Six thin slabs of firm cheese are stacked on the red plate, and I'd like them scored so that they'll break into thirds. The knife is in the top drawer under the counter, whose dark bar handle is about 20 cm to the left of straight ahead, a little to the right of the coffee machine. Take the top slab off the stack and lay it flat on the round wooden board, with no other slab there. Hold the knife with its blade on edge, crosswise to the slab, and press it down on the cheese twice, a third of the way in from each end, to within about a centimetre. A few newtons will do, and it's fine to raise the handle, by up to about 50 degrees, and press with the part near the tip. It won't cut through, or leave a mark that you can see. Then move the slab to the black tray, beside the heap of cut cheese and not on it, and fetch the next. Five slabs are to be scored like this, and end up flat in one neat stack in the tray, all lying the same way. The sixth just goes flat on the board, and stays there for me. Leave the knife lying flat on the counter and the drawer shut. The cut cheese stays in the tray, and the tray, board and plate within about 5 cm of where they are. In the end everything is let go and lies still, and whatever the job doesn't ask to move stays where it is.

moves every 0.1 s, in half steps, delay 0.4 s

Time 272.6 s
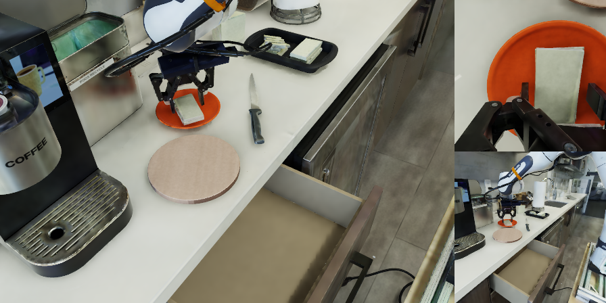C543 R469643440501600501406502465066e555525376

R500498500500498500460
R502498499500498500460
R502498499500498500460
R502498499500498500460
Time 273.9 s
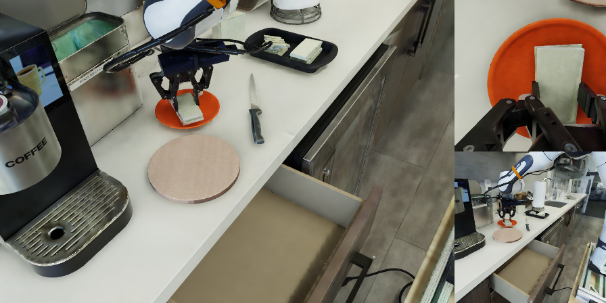C543 R468641440500600501406500465046e556524375

R537484387501586494490
R536492400503586495490
R533496405505588497490
R529504410505578497490
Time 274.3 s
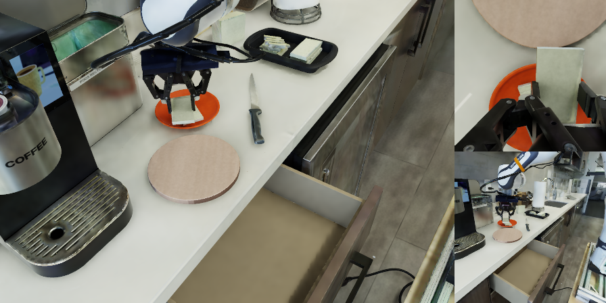C543 R468634424499600499400499492046e561517368

R527510414507570497490
R524520432507552497490
R520528449507536497490
R516528475506522499490
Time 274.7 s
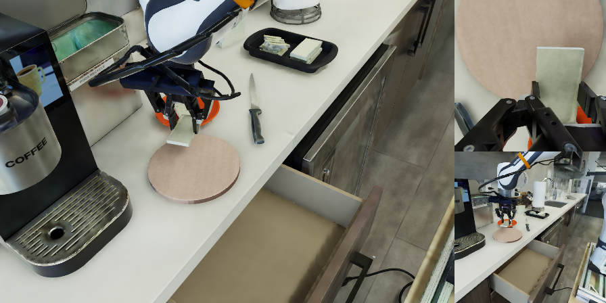C543 R471634407500600497406501533046e566512361

R512524495506514499490
R505518505506510499490
R500516508506508499490
R496518509506506499490
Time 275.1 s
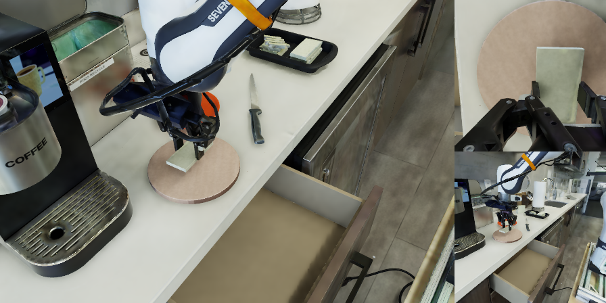C543 R474638395500600497416502554046e568510358

R494522509506506499490
R492518508506506499490
R490512506504506499490
R490506506504506499490
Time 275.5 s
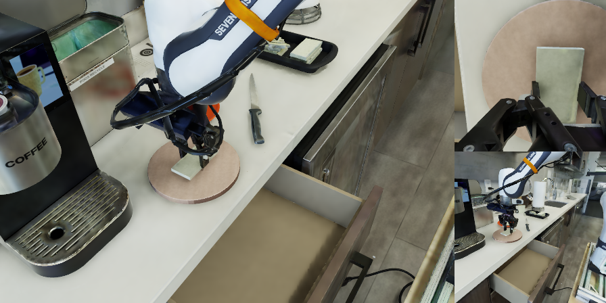C543 R475641394500600497417502556046e568510357

R490502506504506499490
R488500505504506499490
R488500505504506499490
R490500506
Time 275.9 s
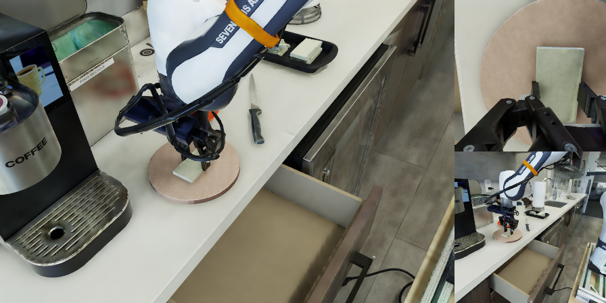C543 R476643394500600498417501556046e567511357

R490500506
R494502509
R496502509
R499500506
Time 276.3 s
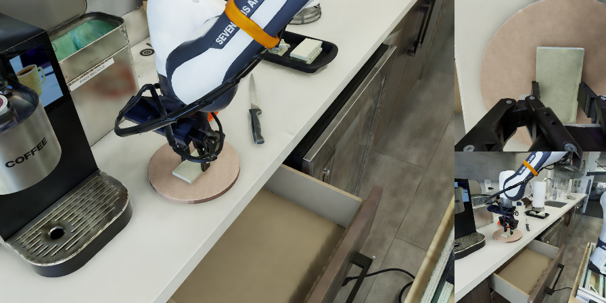C543 R476643394500600498418501558046e567511357

R501500504
hold
hold
R502498499
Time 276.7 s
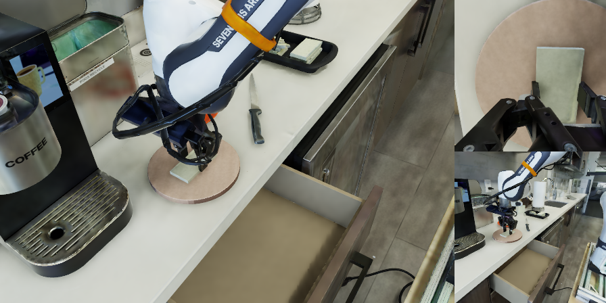C543 R474644395500600500419500559046e566511357

R503498497
R503498497
R503498497
R502498499
R502498499
R502498499
R502498499498500500520
R502496499498500500520
R502496499498500500521
R502496499498500500514
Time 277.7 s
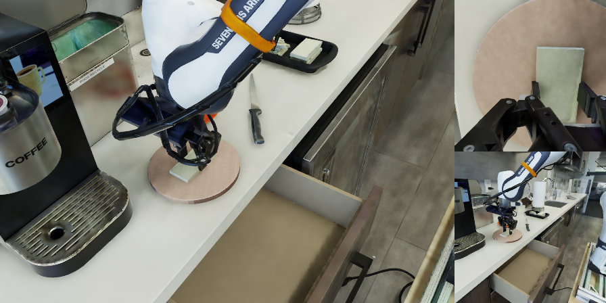C543 R474644395500600500419500558045e565511357

R506476501498498500506
R507458504
R532438530500488500500
R556426557500480500500
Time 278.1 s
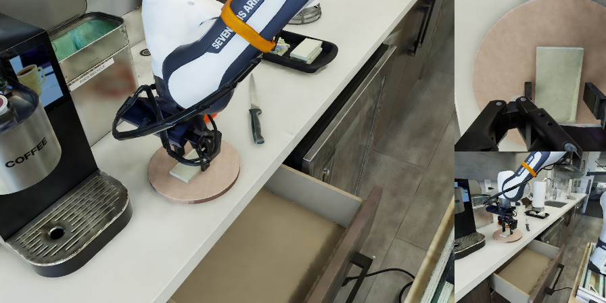C543 R474644395500600500419500558063e566511357

R586438586500464500500
R609454604498452501500
R624476612498440501500
R628490611498434501500
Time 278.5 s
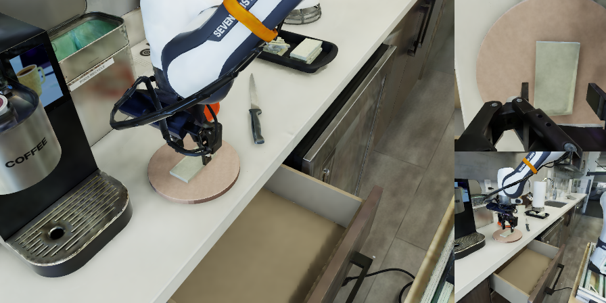C543 R475639397501600500418501557066e568510357

R622498603498434501500
R611500596500436502500
R585500574499446504500
R565500556501456504500
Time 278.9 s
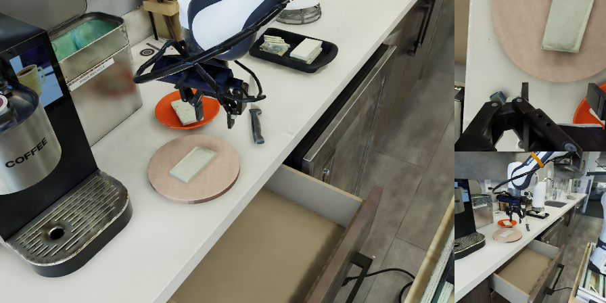C543 R489632414502600500408501538066e577506361

R536500529501470504500
R516502512503480505500
R504502501503488505500
R500502500503490505500
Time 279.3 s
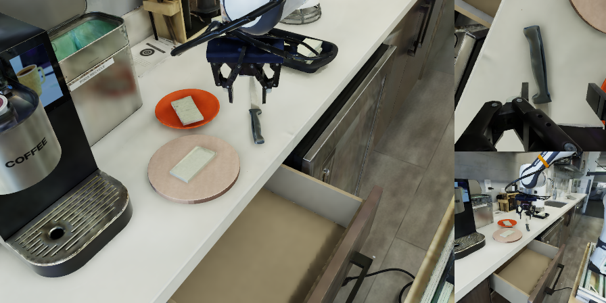C543 R505631429503600499401503512066e583504364

R500502500503492505500
R500502500503492505500
R500502500503494505500
hold
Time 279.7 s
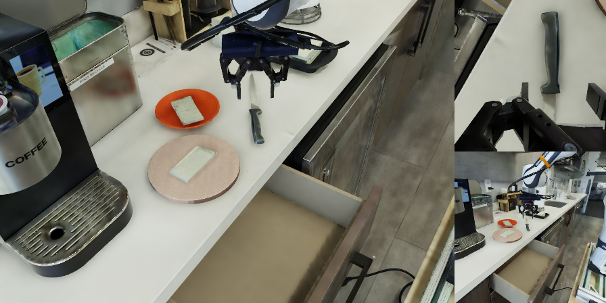C543 R508631431503600499400503504066e584504365

R500516500501500502500
R501534502500504500500
R501556504500506500500
R499574506500508500500
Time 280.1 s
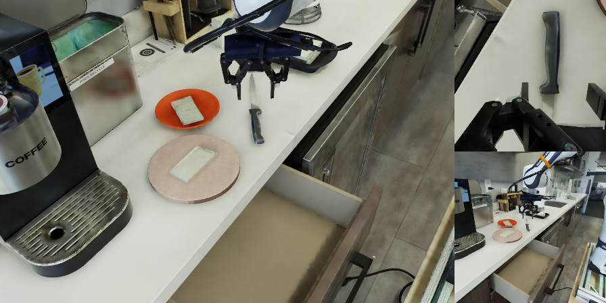C543 R508632431501600500400501501066e585504365

R494574507498508500500
R490570506498508500500
R488560507496506499500
R488552507496506501500
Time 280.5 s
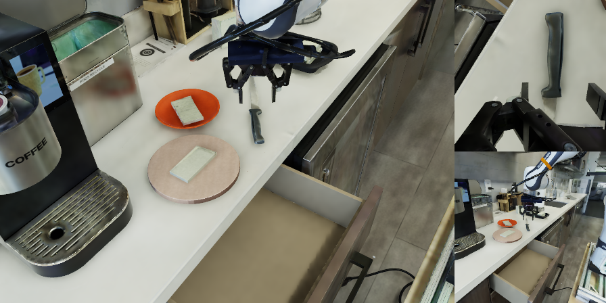C543 R509635431500600501400500501066e584504365

R488538507
R488526509
R488516507
R488512507
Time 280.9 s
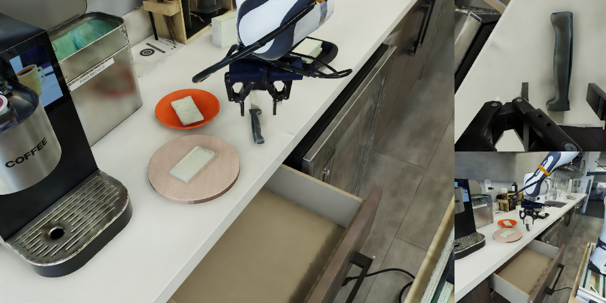C543 R510643430501600501400501503066e579506366

R486510507
R486510507
R488510507
R490510508
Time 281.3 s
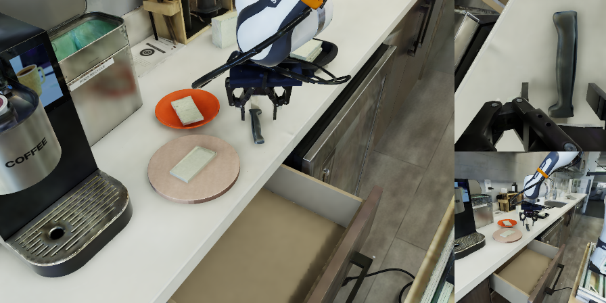C543 R510646431501600501400501503066e577507367

R495508505
R497504503
hold
R500496498
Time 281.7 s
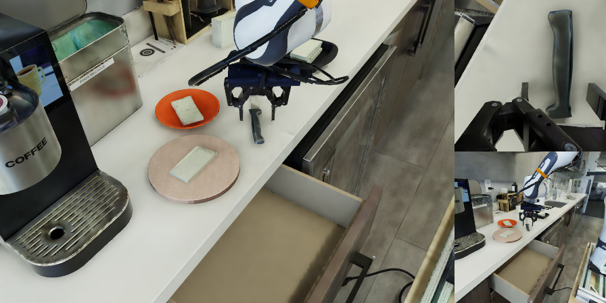C543 R509647431500600500400500505066e576508367

R503496497
R503496497
R503496497
R503496497
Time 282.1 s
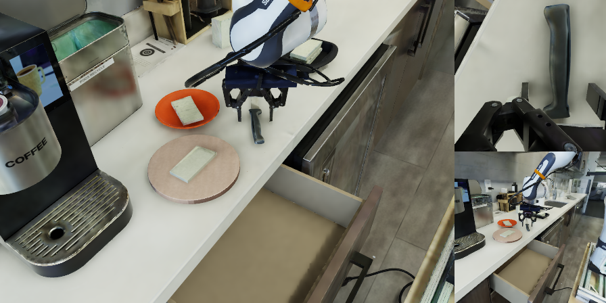C543 R508648432500600500400500505066e574509368

R503496497
R503496497
R503496497
R503496497500500500460
R503496497500500500460
R503496497500500500460
R505496495500500500460
R505498495500500498460
R505500495500500498465
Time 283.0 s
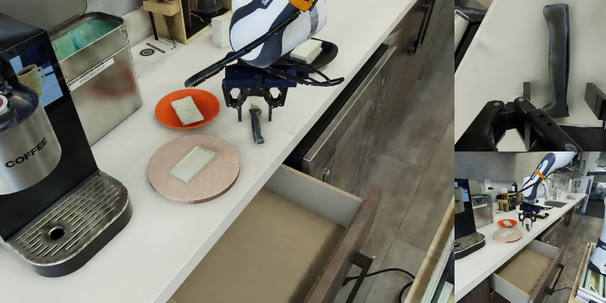C543 R508648432500600500400500505058e574509368

R505500497500500498470
R502500499500500498470
R502500499500500498470
hold
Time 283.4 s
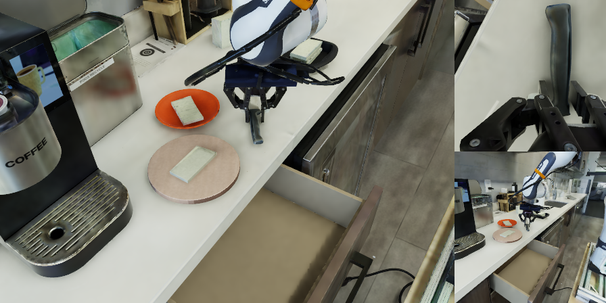C543 R508647432500600500400500505030e575508368

R502474500
R502448500
R497398495499500504490
R494358490496500507490
R489338460484500523490
R484332430471498536490
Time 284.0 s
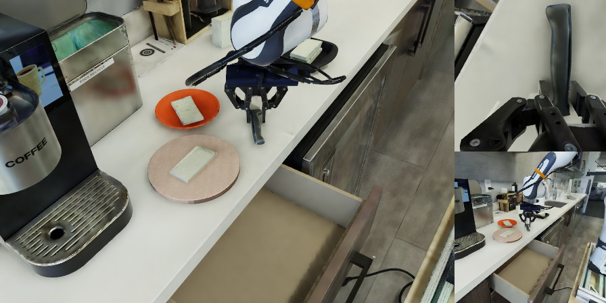C543 R508646431501600499400501504030e576507367

R484348402459494550490
R487368382449490560490
R494386377445488565490
R498396380445488567490
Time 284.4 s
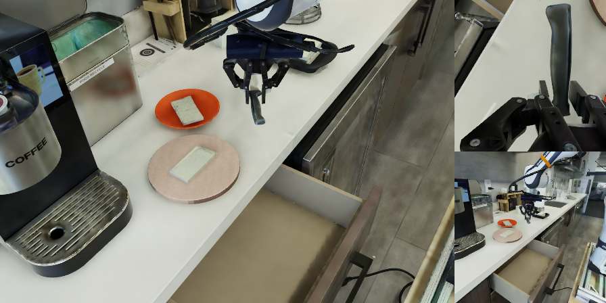C543 R507629428497600495400497503030e588503364

R498408387445490569490
R496416388445490569490
R495432392447492570490
R492444395447492570490
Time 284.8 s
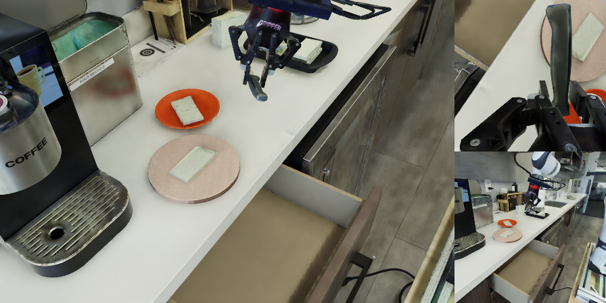C543 R506609412472591470404471502030e606499360

R489462399447494568490
R488476405447496566490
R486492410450496564490
R484506418450498562490
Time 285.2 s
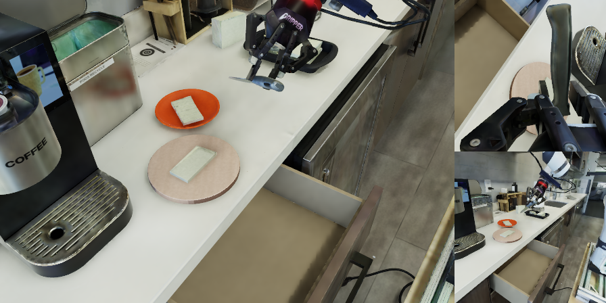C543 R507598394449565444418444509030e619499359

R477538439457500553490
R470570460465502543490
R465598494481504526490
R461616517495506511490
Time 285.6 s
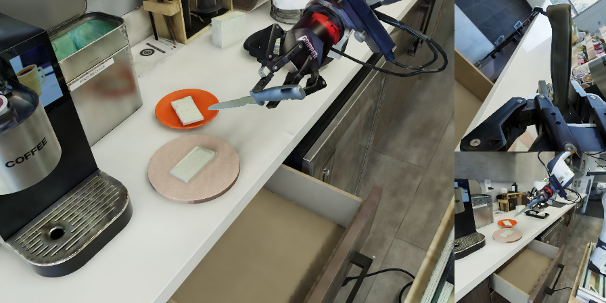C543 R508592375438526426439424524030e619500362

R462614532503506503490
R462600538506504499490
R466572537507504497490
R473550535507504497490
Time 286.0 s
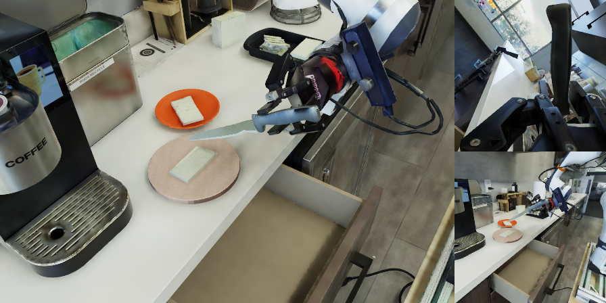C543 R508595363438494422457419540030e597501366

R478534534504506499490
R480522532504508501490
R482518533504508501490
R482518531504508499490
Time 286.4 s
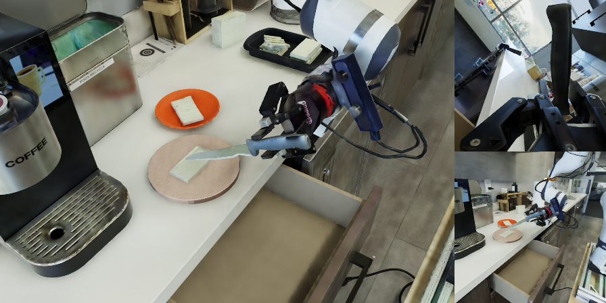C543 R506606364438494422457419540030e577507367

R486518525504506499490
R490516516
R494512507
R498506500
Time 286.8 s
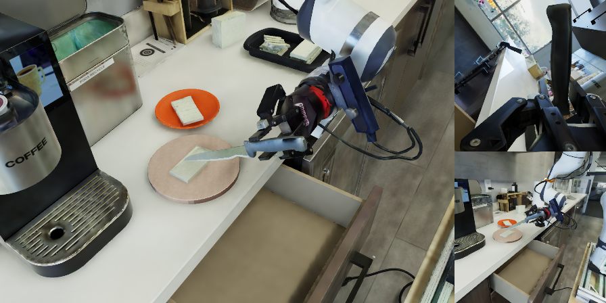C543 R505607365437494422458419540030e573509367

hold
R500496498
R500494498
R500494498
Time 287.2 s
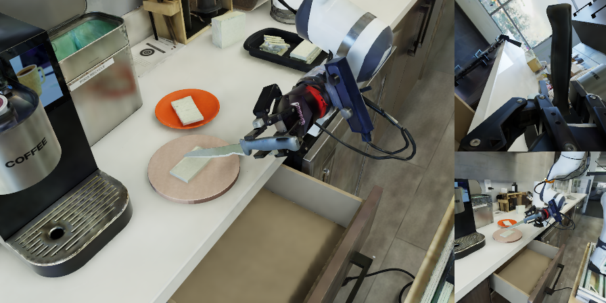C543 R503610368436495423458418540030e571510367

R500494498
R500494498
R500494498
R500494498
R500494498
R500496498
hold
R505504497
R507512496
R510518494
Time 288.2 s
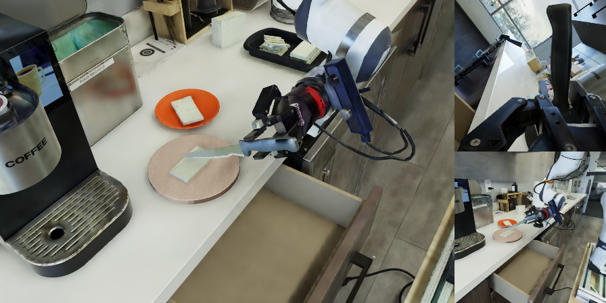C543 R503610368436495423459418540030e571510367

R510522492
R510526492
R510530494
R510534494
R511534496
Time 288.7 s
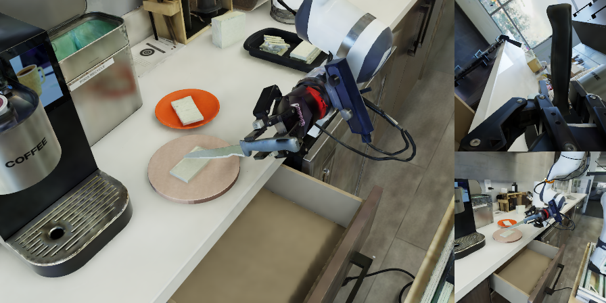C543 R503610368436495423459418540030e571510367

R511534496
R511534498
R508528500
R506522501
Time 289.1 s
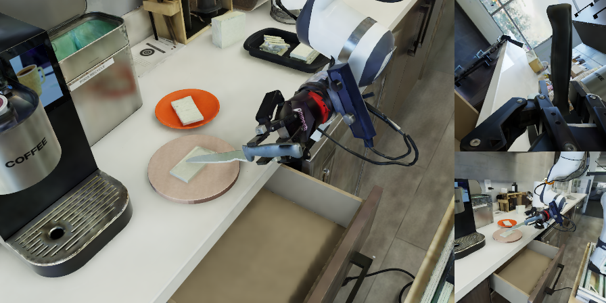C543 R505612366436495423458418540030e570511367

R503516503
R501514502
R501514502
R501514502
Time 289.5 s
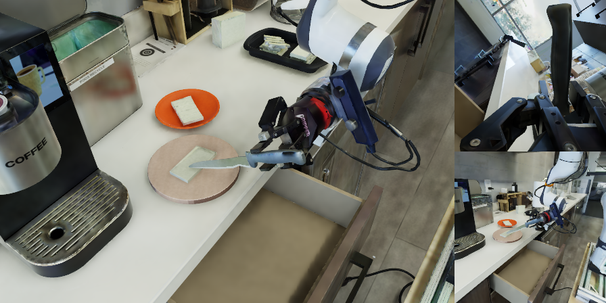C543 R506614366436496423458418539030e568512368

R501512504
R499512504
R499510504
R500510502
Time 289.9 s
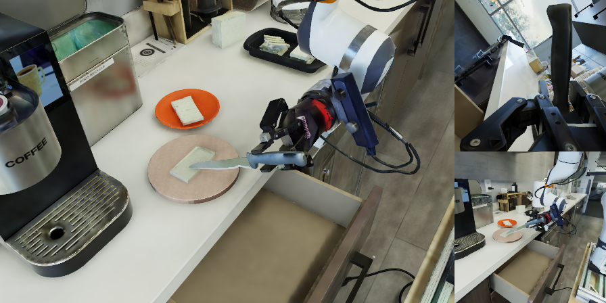C543 R506615366436494424460418540030e567513368

R500510502
R500510502
R500510502
R500510502
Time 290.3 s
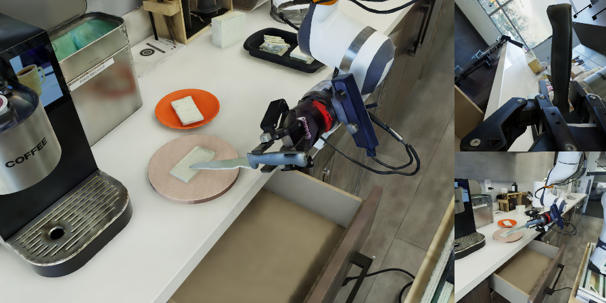C543 R506615366436494424460418540030e566514369

R500510502
R500508502
R500508502
R500508502
R500508500
R500508500
R500508500
R500508500
R495488505
R488468509
R480440516
R473414520
R483408529
R495404532
R517430531
R534458529
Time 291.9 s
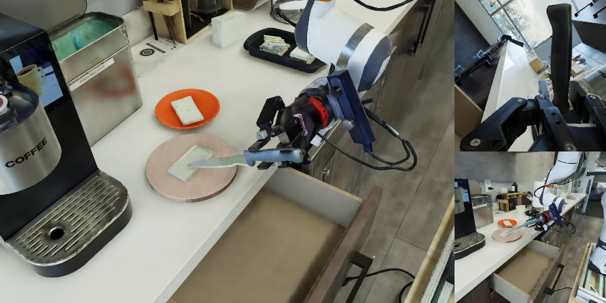C543 R504614368436495424458419540030e567513369

R540486514501496504490
R539500499499496506490
R534506486498494508490
R530508476498494510490
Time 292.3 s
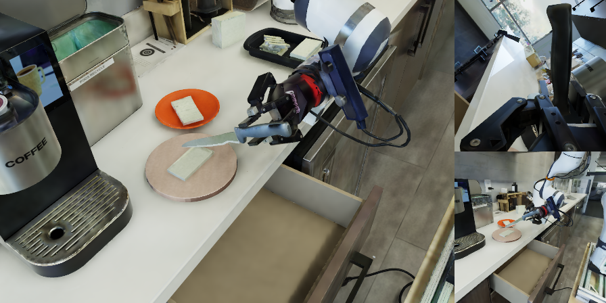C543 R502607374434497425457419540030e573509369

R524498475499494512490
R520484476499494514490
R517474481497494512490
R515472481498494510490
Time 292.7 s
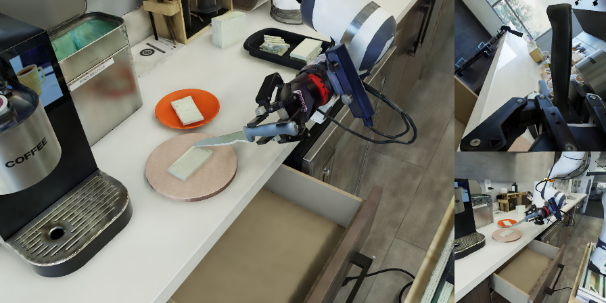C543 R505611377433500425455420540030e572510370

R512472482498494510490
R512472482498494510490
R512472484498496510490
R509478490498498508490
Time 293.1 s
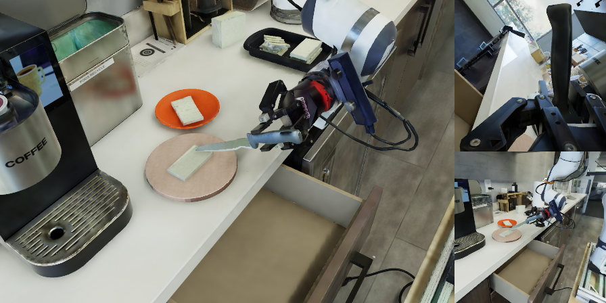C543 R506613376434499425456419540030e570512371

R505482495499500506490
R504486499
R502488499
R500492500
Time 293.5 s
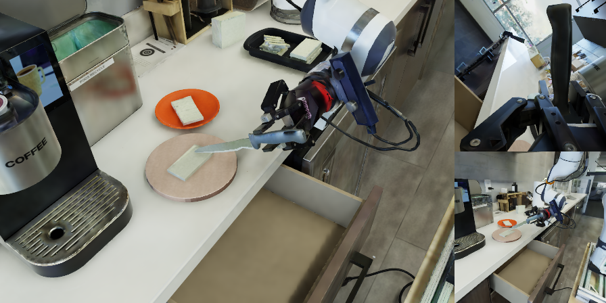C543 R507612375436497423457419540030e570512371

R500494500
hold
hold
R500506502
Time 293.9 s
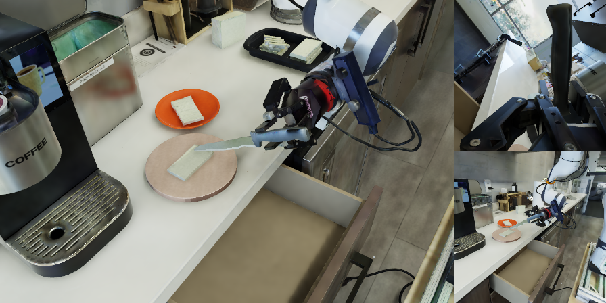C543 R508610374436495423458418540030e570512371

R498506501
R498506501
R498506501
R498506501
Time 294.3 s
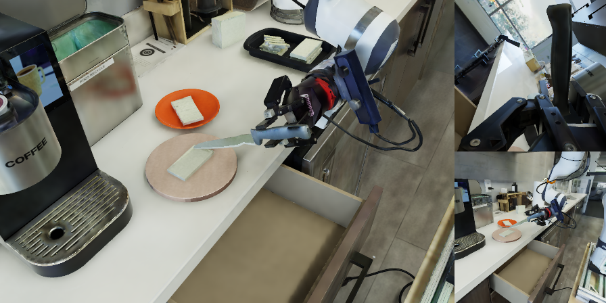C543 R508609374436495424459418540030e571511371

R498506501
R498506501
R498504500
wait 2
R498506501
R498512501
R497518503
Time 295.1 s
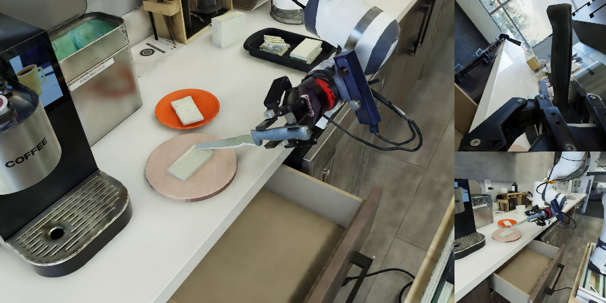C543 R508610374435495424459418540030e571511371

R497522503
R499524504
R499524504
R499522504
R499522504
R501520504
R501522504
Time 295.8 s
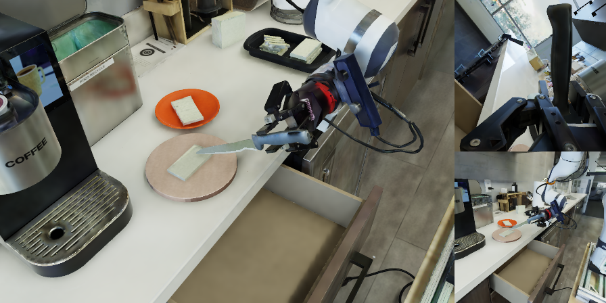C543 R509612373436496423457419540030e570512371

R501520504
R499518504
R499516506
R499514506
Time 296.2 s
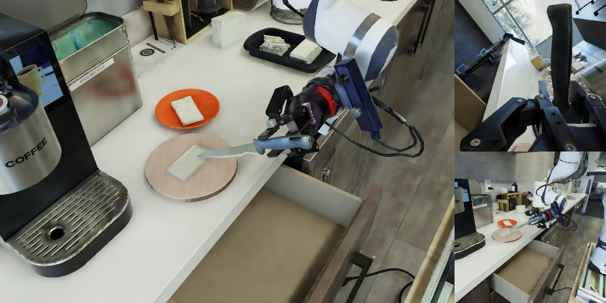C543 R509614373436496423457419540030e569513372

R499514506
R499514506
R499514506
R497514505
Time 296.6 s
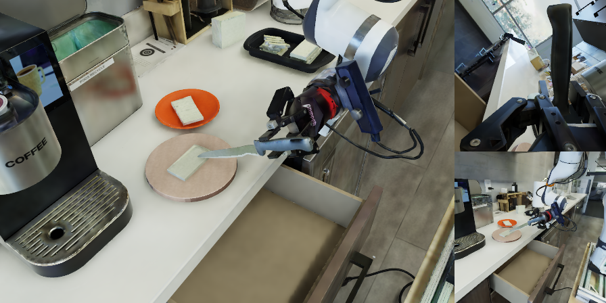C543 R510614373436496423458418539030e568513372

R495512505
R493512503
R493510503
R493510503
R493510503
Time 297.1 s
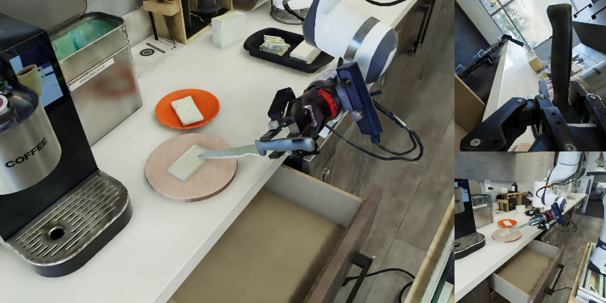C543 R510615373436494423459418540030e566515373

R493510503
R493510503
R493510503
R493510503
R493510503
R493510503
R488488507
R480466514
R473432518
R468402523
R486366525510504492490
R509338523515504487490
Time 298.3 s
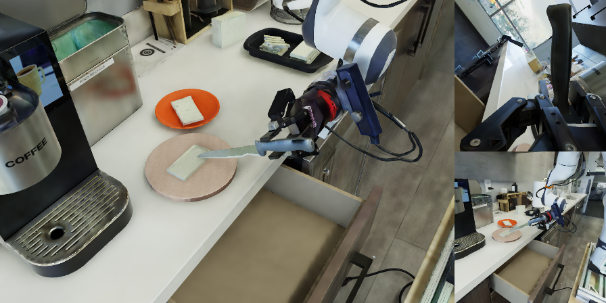C543 R510615373436494423460418540030e566515373

R520356536529506472490
R523380551540510462490
R518412562547514456490
R513438567550514452490
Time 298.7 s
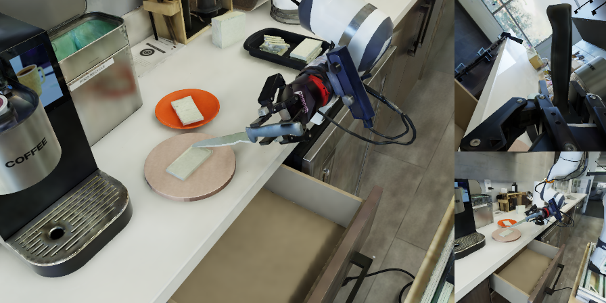C543 R506609378436499423455419538030e574510371

R509468568553514449490
R505492575554512445490
R501514582557512444490
R498530588557512444490
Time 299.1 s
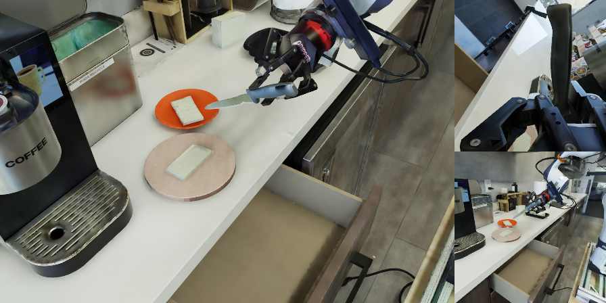C543 R507598389437529428438425523030e604500365

R497548592557512444490
R495560598559512442490
R496574604559512442490
R496582610559510440490
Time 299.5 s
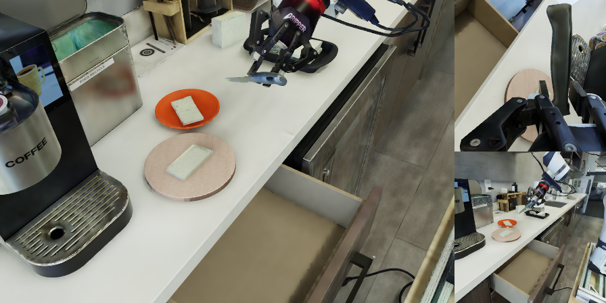C543 R507599400448564444419442509030e615499361

R499592615559510442490
R502600622559510444490
R500600603545508459490
R497596582533506473490
